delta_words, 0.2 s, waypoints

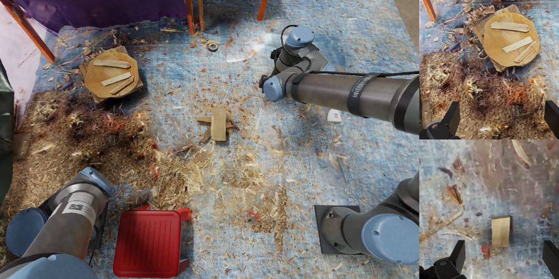R 288 769 502, 1 100 0, 100 -1 -4, 82. L -537 349 306, 0 89 45, 100 -1 2, 88. Camera 821, 0 95 33, 100 1 0

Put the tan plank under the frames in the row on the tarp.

R left 18 up 3 near 6 tipaway 0 open 1
